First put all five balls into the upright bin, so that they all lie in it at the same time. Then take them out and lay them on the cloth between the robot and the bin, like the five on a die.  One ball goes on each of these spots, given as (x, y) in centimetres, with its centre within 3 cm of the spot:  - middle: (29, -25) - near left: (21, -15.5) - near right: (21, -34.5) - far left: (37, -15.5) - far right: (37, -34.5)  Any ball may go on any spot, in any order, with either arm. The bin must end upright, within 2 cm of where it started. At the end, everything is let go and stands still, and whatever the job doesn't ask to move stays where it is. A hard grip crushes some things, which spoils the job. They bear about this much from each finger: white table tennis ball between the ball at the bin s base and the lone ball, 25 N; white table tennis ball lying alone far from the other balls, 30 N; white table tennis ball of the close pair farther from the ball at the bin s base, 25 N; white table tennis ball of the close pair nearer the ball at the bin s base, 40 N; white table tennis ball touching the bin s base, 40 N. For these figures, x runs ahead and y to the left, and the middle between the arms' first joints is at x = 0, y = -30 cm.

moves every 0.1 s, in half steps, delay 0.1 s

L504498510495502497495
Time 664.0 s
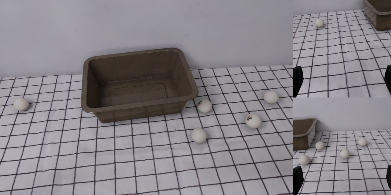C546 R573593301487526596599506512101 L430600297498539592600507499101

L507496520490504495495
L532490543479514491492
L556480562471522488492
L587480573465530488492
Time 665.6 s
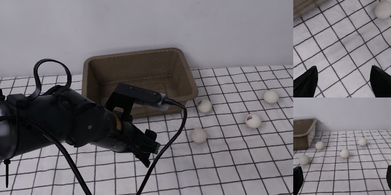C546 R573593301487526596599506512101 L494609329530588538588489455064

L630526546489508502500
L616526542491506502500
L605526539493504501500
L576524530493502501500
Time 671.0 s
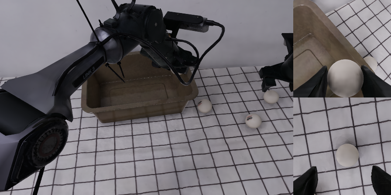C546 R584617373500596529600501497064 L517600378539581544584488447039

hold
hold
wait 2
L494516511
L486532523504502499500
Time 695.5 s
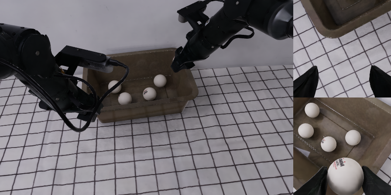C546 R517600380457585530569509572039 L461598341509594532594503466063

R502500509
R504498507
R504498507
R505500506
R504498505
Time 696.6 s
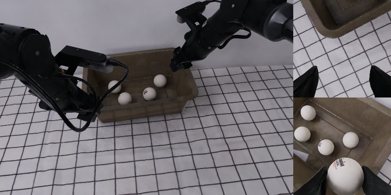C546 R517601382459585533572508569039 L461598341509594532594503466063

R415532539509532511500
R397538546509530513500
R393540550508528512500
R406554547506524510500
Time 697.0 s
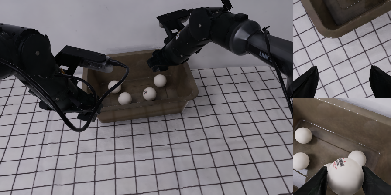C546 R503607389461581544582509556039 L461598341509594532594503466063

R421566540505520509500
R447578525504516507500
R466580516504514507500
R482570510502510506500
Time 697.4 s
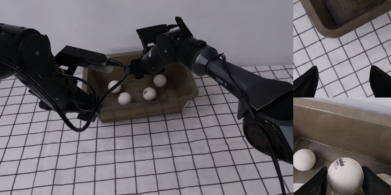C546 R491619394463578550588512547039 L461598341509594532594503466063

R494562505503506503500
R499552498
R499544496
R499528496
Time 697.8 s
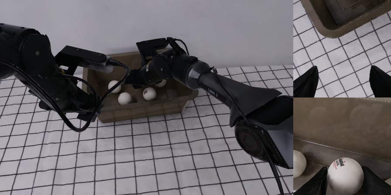C546 R490628396463576553589513543039 L461598341509594532594503466063

R498516494
R498510494
R498508494
R498510494499498498514
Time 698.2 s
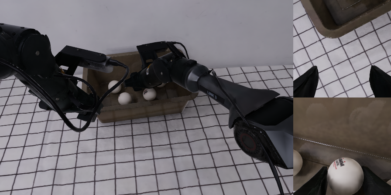C546 R490630396463576553589513543039 L461598341509594532594503466063

R498510494
R499508496499498498512
R499506496499498498505
R507490486
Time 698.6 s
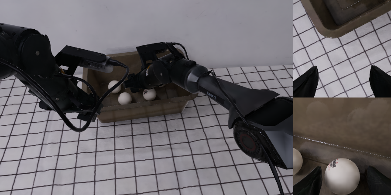C546 R490631396463576553589513544054 L461598341509594532594503466063

R514474477
R525442462495498494500
R533410456491496489500
R549392444487494485500
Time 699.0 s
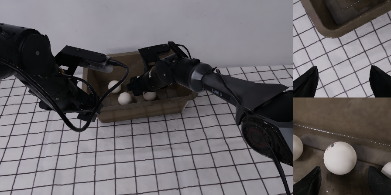C546 R493628391465579550589511544055 L461598341509594532594503466063

R563388432483492480500
R581402422480494480500
R590416414480496480500
R603436408481500484500 L510500515499490498495
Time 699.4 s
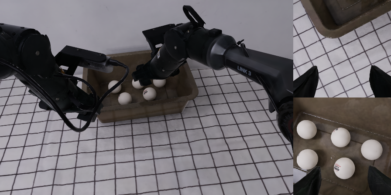C546 R501610380471586542587506548055 L461598341509594532594503466063

R609448406484502487500 L518500530499482498495
R611462402485504489500 L535500562500468497500
R609470400487506491500 L549506584500460497500
R600480405489506494500 L558514601500460497500
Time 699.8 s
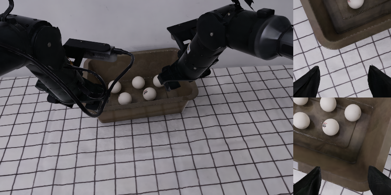C546 R518602364478591535588503548055 L464598348507594534597501478059

R591486413492506494500 L561520604500462500500
R572492433495506497500 L559536599500468500500
R552492453496506498500 L556548595500472500500
R530492477 L543564571500478500500
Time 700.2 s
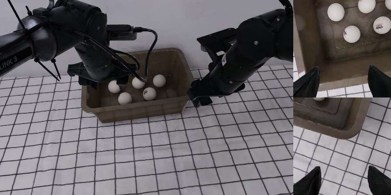C546 R531600350482593531589502545055 L474602366502593536600499498059

R515492493 L530574550498482501500
R507492499 L517568525498488501500
R506492500 L510554515501492502500
R506492500 L508530509
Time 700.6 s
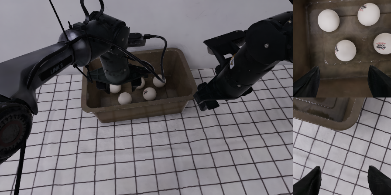C546 R533600348483594531590502544055 L478613373498594534600499508059

R506494500 L508514506
R504494499 L507508502
R503498500 L506506500
L506506500
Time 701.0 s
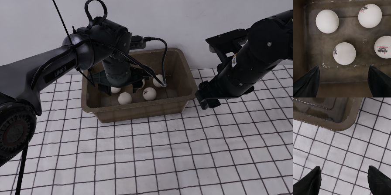C546 R534599348483593531590502544055 L479615374498593535600499510059

L504508502
L504506502
L503506500
hold
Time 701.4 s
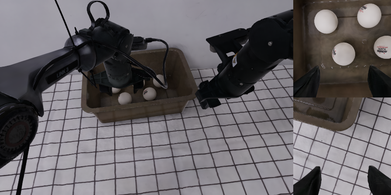C546 R534599348483593531590502544055 L479616374497593536600499509059

hold
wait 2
L498520513
L498542525
L498560531500498500500
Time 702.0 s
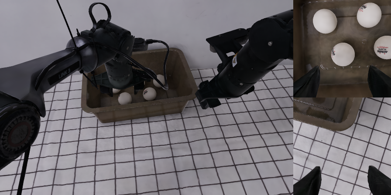C546 R534599348483593531590502544055 L480618375497593536600500509059

L499564533
L495552528
L494538524
L493516517
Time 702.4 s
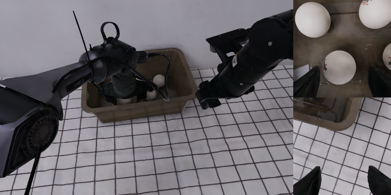C546 R534599348483593531590502544055 L480630378497594534600501509059

L493500514
L494494511
L492494509
L492494509502496499495
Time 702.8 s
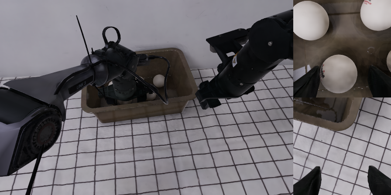C546 R534599348483593531590502544055 L480632378497594535600500509059

L492494509502496499495
L495494507502498499492
L497496503500498500492
L498498501500500500492
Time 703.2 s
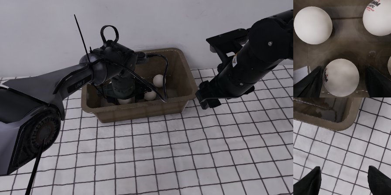C546 R534599348483593531590502544055 L480631380497593536600500510050

L500498500500500500492
L500482494498500501492
L499464490498500501492
L500432482498506501492
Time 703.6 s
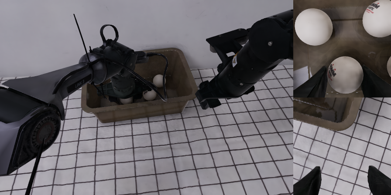C546 R534599348483593531590502544055 L479630380497593535599500510040

L502404477498510501492
L503382461498516501495
L503372445498520501506
L500382421496524501500
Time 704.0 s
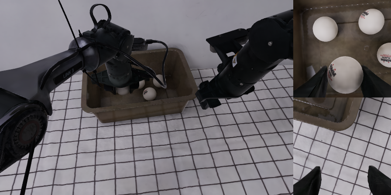C546 R534599348483593531590502544055 L478615377497593536600501506039

L496398400493526501500
L490426379490528504500
L491446365489530502500
R482502513500502500507 L489474356487530503500
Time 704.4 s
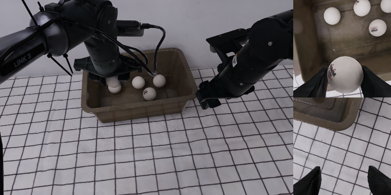C546 R534599348483593531590502544055 L476598363500594535600502493039

R464506529501504502507 L488492354487532503500
R434506555501508502500 L486512356487532503500
R410506573503510500500 L487524360489534502500
R396506582503512500500 L489538364489536502500
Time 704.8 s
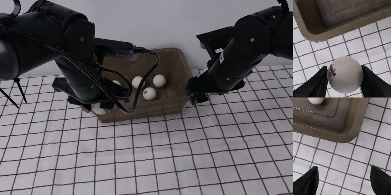C546 R528600354483593531591503541062 L472596339502596527597504477039

R393508584504514499500 L488546367487536503500
R396520582504516502500 L491552383486534502500
R399532579504516502500 L492554396487532500500
R419552565503518500500 L499544422492526499500
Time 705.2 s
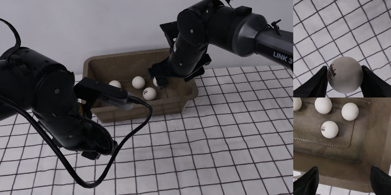C546 R510603369484593534594503534062 L468603318504598518591504459039

R438566548503518500500 L501536443494520500500
R464562526503514500500 L507520468496512498500
R481552514504512499500 L507510483497506497500
R488524510506506500500 L508504491
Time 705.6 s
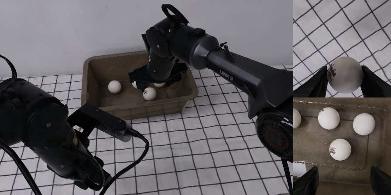C546 R501615376488593535597503526062 L467608310504599514587504451039

R489504509507504502500 L508502491
R491498505 L508502491
R491496502 L506502492
R491498502 L505502493
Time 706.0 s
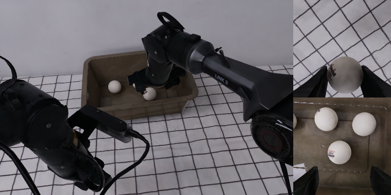C546 R501617376489593536597502523062 L467609309505599514587503450039

R491498502 L503500495
R493498501
R496500501
hold
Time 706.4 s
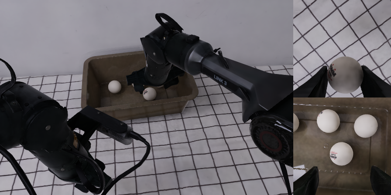C546 R500617377489592537597502523062 L468609308506599514586502450039

hold
hold
R493518514
R487534527
R485554532
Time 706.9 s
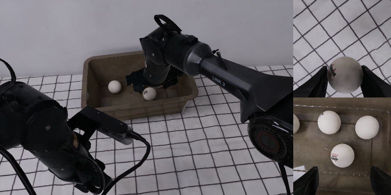C546 R499618378488592538597503523062 L468609308506599514586502450039

R492566528
R497558518
R499546514
R499520511 L498524494500504500500
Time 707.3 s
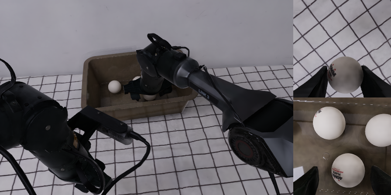C546 R497630381490593537597502523062 L468609308506599514586502450039

R499500511 L497546487498508501500
R499490511503500503495 L496572480496512501500
R501490510503502503495 L496588474496514501500
R502492509501502502492 L497590481496512501500
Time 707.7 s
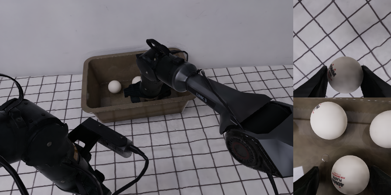C546 R496632381489592537597502524059 L467616306506599513584502446039

R504496505500500500492 L499582490497508500500
R504498505500500500492 L502562499
R506500500499500498492 L501548502
R503500497499500498492 L500530503
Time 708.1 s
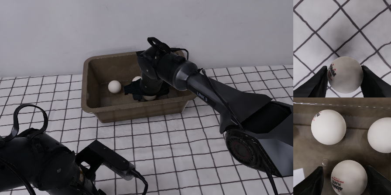C546 R497631383489592538597502523048 L467628303507599511581501442039

R502502496497500500492 L498518501
R502482493498500501492 L498510501
R502464490500500500492 L497508500
R506434482500496500492 L497508500497500503514
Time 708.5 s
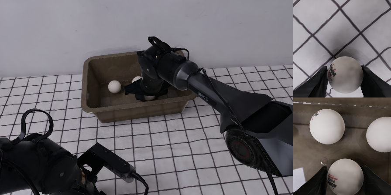C546 R497631382489592537597502523039 L467630304507599511581501442039

R506408476500492500495 L497508500
R514388461499486498495 L499506498498500501513
R522380449499484498506 L498502501500500500505
R539390432497482500500 L498480501500500500509
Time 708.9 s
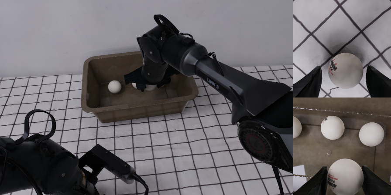C546 R499616379487592537596502528039 L467631303507599510581501441055

R554402422497484500500 L500460500500500500508
R572432412499486498500 L503436513503500500500
R579454408501486502500 L505420527506500498500
R585486405503488503500 L511414562510498496500
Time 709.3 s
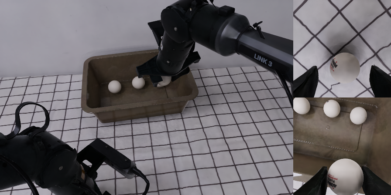C546 R508600365486593533593502536039 L468625305508599512581501441063

R586506407503488503500 L513414589513496497500
R580524418504490502500 L519420611516498497495
R568532428504492502500 L520430621514498498495
R548530448505494503500 L519442623514500498495
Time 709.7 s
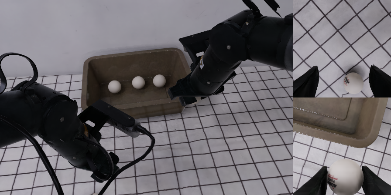C546 R523601349484593532591502542039 L472612320511597519582502443060

R532526464504494505500 L518446625513502500500
R516514481504496505500 L518454627514502501500
R505504493 L519456629516502500500
L520464631516504500500
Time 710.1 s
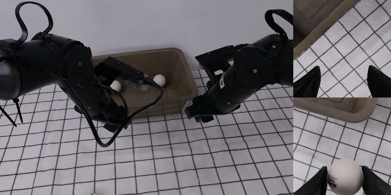C546 R529606343482593532590502544039 L477604342514595528582505443057

L519470632517506501500
L520480633515506503500
L520488633515506503500
L519510629515506503500
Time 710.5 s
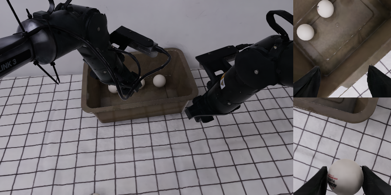C546 R529605343482593532590502544039 L482601366516592536581509442057

L516526626515506503500
L511550599515506503500
L505568573514506504500
L500560543513506502500
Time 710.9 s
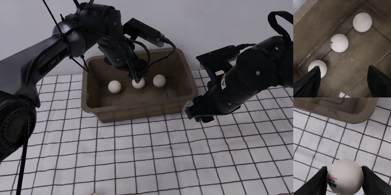C546 R529605343481592533590502544039 L486609384517589542579513440057

L501544528514504501500
L499516517510502499500
L496498511508502501500
L497490508
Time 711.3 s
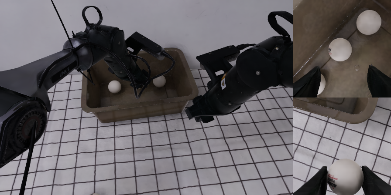C546 R529605343481592533590502544039 L487618388518587545577516438057

L495490507
L495488507
L494488505
L495488504
L495490504
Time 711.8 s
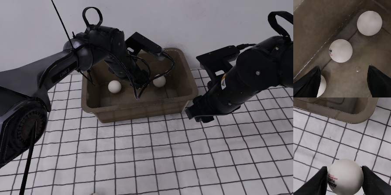C546 R529605343481592533590502544039 L487618388518587546577517438057

L497490503
L498492501
L500496500
hold
